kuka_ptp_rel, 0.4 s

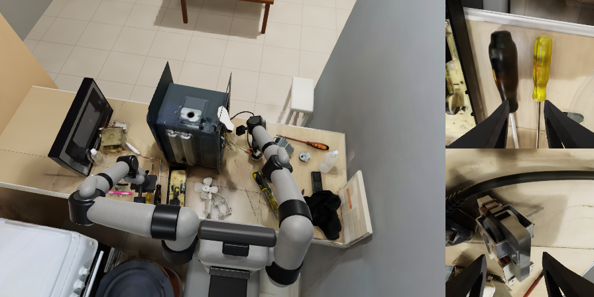R joints -57 -9 -52 -25 -42 23 -73, 581 -118 50, 0 -26 -97, 100 6 -1, 50. L joints -71 81 -95 -98 -75 -49 -12, 245 372 83, -6 -4 -100, -7 100 -4, 31. Camera -123 33 1242, 46 3 -89, 9 -100 2

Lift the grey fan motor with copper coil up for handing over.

R: PTP_REL {A1 2.05, A2 0.04, A3 4.18, A4 -1.28, A5 -5.33, A6 0.02, A7 -1.13}
R: GRIP(38.0)
L: PTP_REL {A1 -5.31, A2 6.93, A3 -1.98, A4 -8.61, A5 2.44, A6 1.48, A7 0.11}
L: GRIP(31.5)
